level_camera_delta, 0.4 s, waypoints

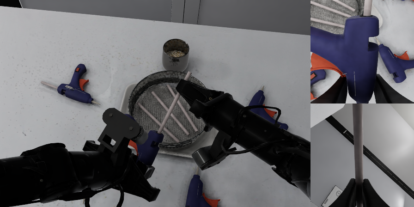R 52 473 361, -72 5 69, -50 -72 -48, 6. L -26 586 261, 50 77 39, 75 -16 -64, 30. Camera 718, 0 82 57, 100 0 0

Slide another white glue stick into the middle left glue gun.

R485525480502498499494 L498500500500500499470
